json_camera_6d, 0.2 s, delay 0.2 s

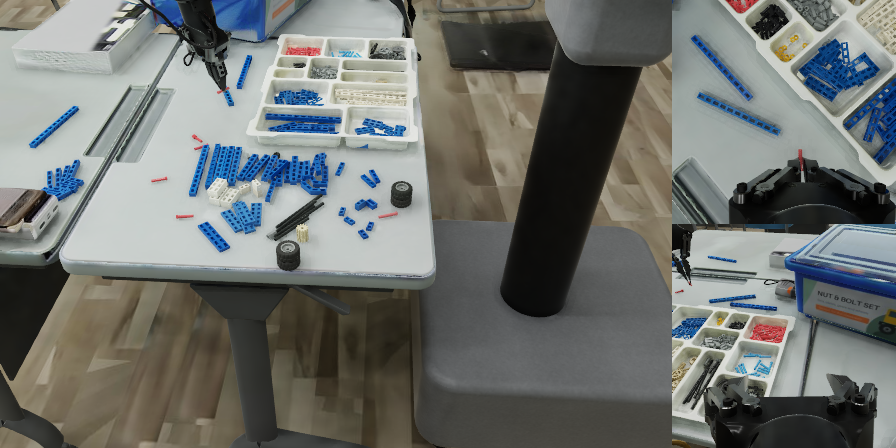R 121 -468 1255, -79 55 28, -17 -62 76, 88. L -189 -228 1065, 14 66 74, 70 46 -54, 3. Camera 568, 0 -77 -64
{"right": {"position": [0.121, -0.468, 1.255], "rotation": [-0.593, -0.555, -0.584, -0.169, -0.623, 0.764], "gripper": 0.088}, "left": {"position": [-0.189, -0.228, 1.065], "rotation": [0.698, -0.594, 0.400, 0.703, 0.463, -0.539], "gripper": 0.003}}

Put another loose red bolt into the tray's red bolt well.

{"right": {"position": [0.121, -0.468, 1.255], "rotation": [-0.593, -0.555, -0.584, -0.169, -0.623, 0.764], "gripper": 0.088}, "left": {"position": [-0.162, -0.268, 1.099], "rotation": [0.521, -0.739, 0.426, 0.845, 0.378, -0.378], "gripper": 0.000}}
